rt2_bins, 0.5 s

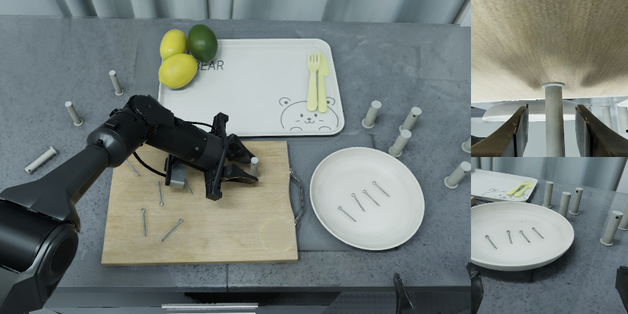R 182 -273 73, 98 11 -19, 14 -98 15, 99. L 370 2 47, -2 -79 -62, 100 -4 2, 31. Camera 5 11 705, 51 2 -86, 3 -100 -1

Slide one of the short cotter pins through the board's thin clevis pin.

0 130 128 135 129 135 127 76 127 135 133 129 128 127 173
